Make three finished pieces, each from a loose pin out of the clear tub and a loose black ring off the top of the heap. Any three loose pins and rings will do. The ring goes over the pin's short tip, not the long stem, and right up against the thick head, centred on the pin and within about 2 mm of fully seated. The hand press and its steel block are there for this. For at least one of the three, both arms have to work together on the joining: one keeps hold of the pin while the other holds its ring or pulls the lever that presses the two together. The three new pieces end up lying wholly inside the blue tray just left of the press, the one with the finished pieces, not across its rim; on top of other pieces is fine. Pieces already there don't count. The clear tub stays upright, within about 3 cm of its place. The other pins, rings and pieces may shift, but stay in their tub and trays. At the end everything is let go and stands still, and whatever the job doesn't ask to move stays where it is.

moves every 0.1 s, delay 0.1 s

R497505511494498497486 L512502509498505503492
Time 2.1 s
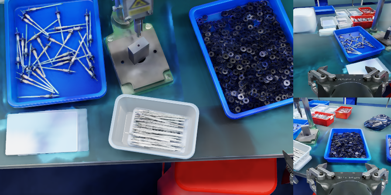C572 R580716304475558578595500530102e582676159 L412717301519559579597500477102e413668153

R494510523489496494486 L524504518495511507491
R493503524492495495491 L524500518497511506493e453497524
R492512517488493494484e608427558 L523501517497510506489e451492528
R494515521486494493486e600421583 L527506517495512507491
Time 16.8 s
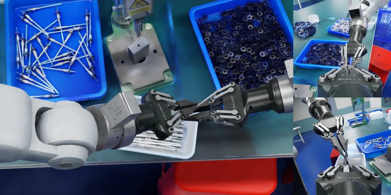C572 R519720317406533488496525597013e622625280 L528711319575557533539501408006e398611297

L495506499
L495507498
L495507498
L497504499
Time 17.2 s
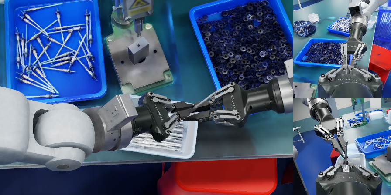C572 R519720317406533488496525597013e622625280 L526713318575557533539501408006e398612297

L498502500
L499502500
L499502500
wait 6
L498503499
L496505498
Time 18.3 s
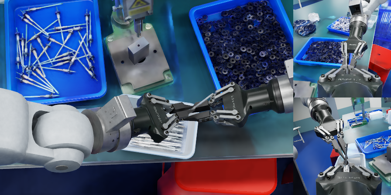C572 R519720317406533488496525597013e622625280 L526714318575557533539501408006e397612297

L496506498
L497505498
L496506498
L495508497
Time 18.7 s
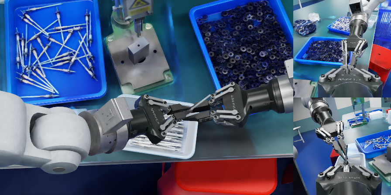C572 R519720317406533488496525597013e622625280 L525715318576556533539501408006e397613297

L495508497
L496507498
L496507498
L496506498
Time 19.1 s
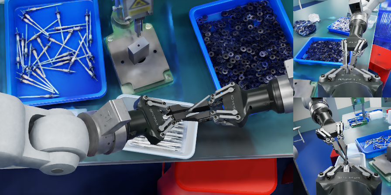C572 R519720317406533488496525597013e622625280 L524715318576556533539501408006e396614297

L496506498
L498503498
L498503498
L498503499
L498503499
L498503499
L499503499
L499502499
L499502499
L499502499
L499502499
L499502499
L499502499
R501500500500500500514 L499501499
R501500500500500500509 L500500500
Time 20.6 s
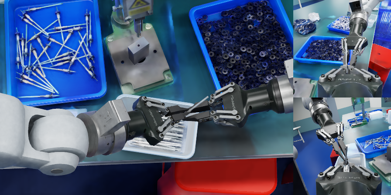C572 R519720317406533488496525597014e622625280 L524716317576557533539501408006e396614297

R500500500500500500506
L506492503
R516502500 L504485505500500500495
R531502501 L501479507500500502495
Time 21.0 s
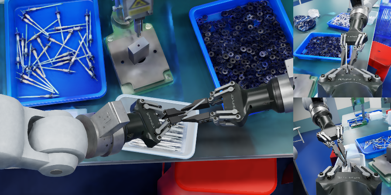C572 R521719316406532487495525597022e623625279 L522718317573560531540499408006e396612296

R538504505 L500476509501501502495
R528505507501505495500 L486488506499501504495
R520507509501508491500 L473496505498501506495
R515504506501507492500 L466501504497501508495
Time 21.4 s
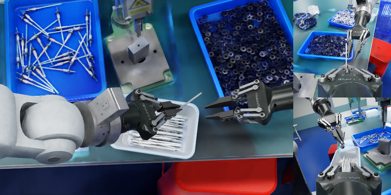C572 R533721319407537492501524597022e626624274 L517714318570565529539500408006e394606293

R509502503500505495500e509496485 L479498504499500505495
R509503503500505494500e509497484 L480497505500500504495e487494487
R511504506501507492500 L471500502498501507495e485493483
R512503507501508492500 L467500505498501508495
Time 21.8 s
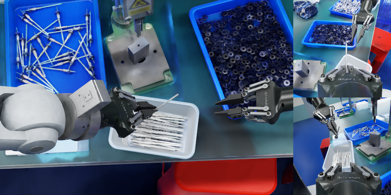C572 R538723322412547501513522597022e630621268 L505716318563574525538500407006e388602287

R508502502501504495500 L480498506499501504495
R508503503501504494500 L479500508499500505495
R512506506501507491500 L471502510498501508495
R513505506501508491500 L467501513498501508495
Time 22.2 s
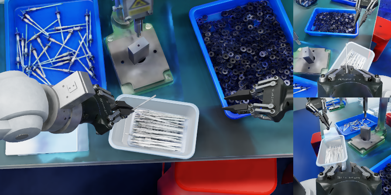C572 R543725325418556510524518595022e632618262 L493718319555581521536500407006e385598282

R507502502500505495500 L481499512500500504495
R507503503500505495500 L483501515500500503495
R513506506501507492500 L477504518499501505495
R514505506501508491500 L471504525500500506495
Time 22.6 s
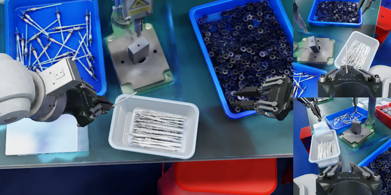C572 R549727329427565520537513592022e634616256 L481720323547587517535499406006e384595280

R513505506501508491500 L475504527500500506495
R512505506501507491500 L477506529500500505495
R512505505501507491500 L478506532500501505495
R507503502501504495500 L485504522500501503495
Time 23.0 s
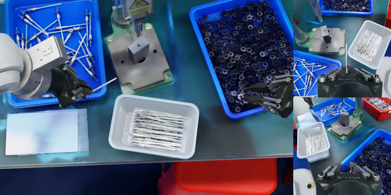C572 R556729333440574529549506587022e636615252 L471724332539591514534500406006e387594282

R504506501501503496500 L486503524500500503495
R508512503501505494500 L482506526499501504495e517494512
R507514502500505494500 L478507532500501505495e520495514
R504510499499502496500 L485503524501500504495
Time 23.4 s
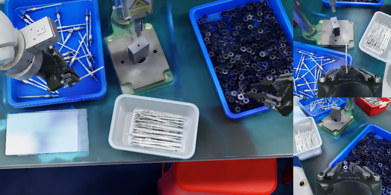C572 R559732335448578535556500583022e636615252 L463727341534593512534500406006e392593286

R500515497 L486504524500500503495
R500523498 L483506526499501504495
R501528498 L477507533500501505495
R501519499e497508509 L486503524500501503495
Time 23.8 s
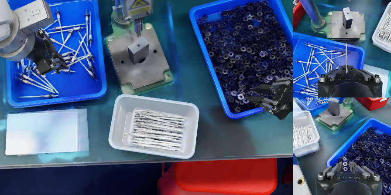C572 R559738334448578534555500583022e635615256 L456730348529595510533499406006e397594290

R501509499e500506502 L486505524500501504495
R501502500 L483508526499501505495
R501502499 L480509530500501505495
R501502498 L484514525501501503495
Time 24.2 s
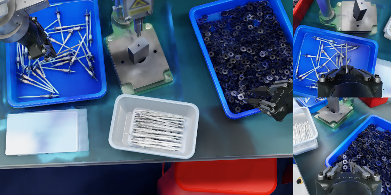C572 R559741335448579534555500583022e634617258 L448734358521598506533499405006e402597295

R501501498 L491517518501500502495
L494517512
L500513509
L502511506
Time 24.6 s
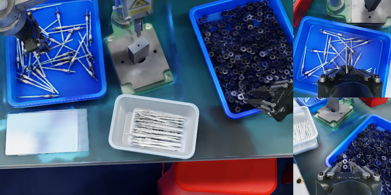C572 R559741334449579534555500583022e634617258 L444741362519598506533500406006e405602299

L504509504
L504506505
L505504505
L505503505
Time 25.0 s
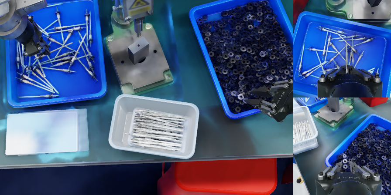C572 R559742334449579534555500583022e634617258 L443746362519598506533500406006e406606300

L505503504
L505503505
L506503505
L505500505
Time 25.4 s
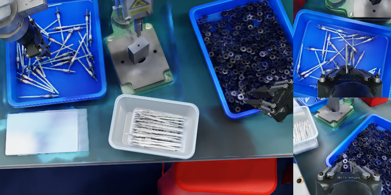C572 R559741334449579534555500583022e634617258 L443749362519598506533500406006e406607301

L505498504
L505497504
L505497504
L505497504
L505497504
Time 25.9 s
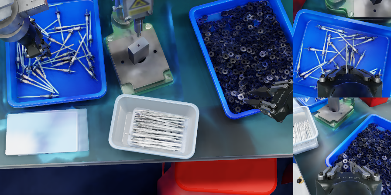C572 R559741334449579534555500583022e634617258 L444749363519598507533500406006e407607301

L503498503
L502499502
L501499502
hold
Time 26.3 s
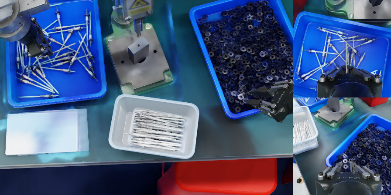C572 R559741334449579534555500583022e634617258 L445748363519598507533500405006e407607301

hold
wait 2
L500500500500500500514
L500500500500500500506
hold
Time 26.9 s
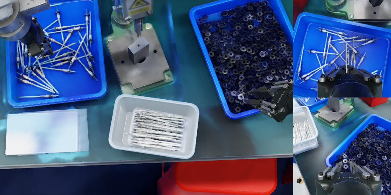C572 R559741334449579534555500583022e634617258 L445748363519598507533501405010e407607301

hold
hold
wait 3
L501476499
L501453499
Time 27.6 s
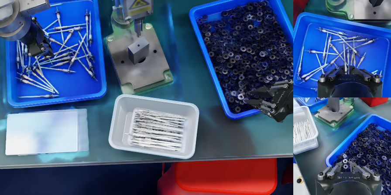C572 R559741334449579534555500583022e634617258 L445747363519598507532500405011e407606300

L508455489500502501500
L515472473499504502500
L521489463498505502500
L520497465499504502500
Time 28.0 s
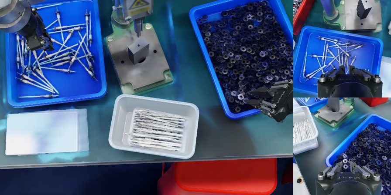C572 R559741334449579534555500583022e634617258 L449731358518598507529502404011e405594296

L521501464498504502500
L516500475499504501500
L516499477499504501500e513486499
L517498473499503502500e517483499
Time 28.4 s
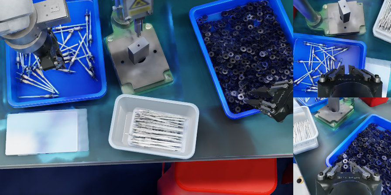C572 R559741334449579534555500583022e634617258 L456730347516599505524501403011e406590294

L520498467499505502500
L512501475499503501500
L514500476499503501500
L517498473500504502500e522484500
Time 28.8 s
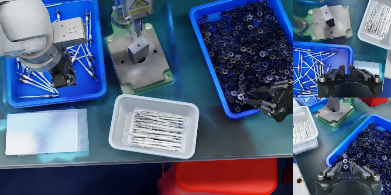C572 R559741334449579534555500583022e634617258 L463730336514599504519502402011e412584293

L522498467499505502500e528482500
L511500476499503502500
L514500479499503502500
L523499478499504503500
